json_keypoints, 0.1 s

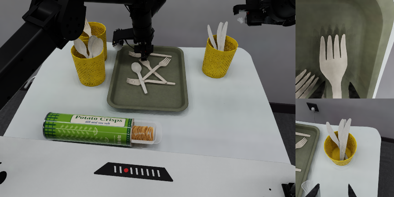R 345 -246 241, 69 12 -72, 17 -99 0, 30. L 506 3 19, 28 -9 -96, 96 2 28, 23. Camera -166 -13 507, 68 0 -73, 4 -100 3
{"right": {"points": [262.0, -260.6, 327.0, 340.4, -221.9, 241.1, 348.9, -271.1, 241.2]}, "left": {"points": [473.0, 13.5, 133.6, 527.2, 3.3, 24.8, 485.8, 2.4, 12.8]}}

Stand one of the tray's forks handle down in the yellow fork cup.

{"right": {"points": [262.1, -260.6, 326.9, 340.3, -221.2, 240.9, 348.9, -271.8, 241.0]}, "left": {"points": [475.2, 13.6, 129.6, 528.2, 1.4, 20.5, 487.1, 0.8, 9.0]}}
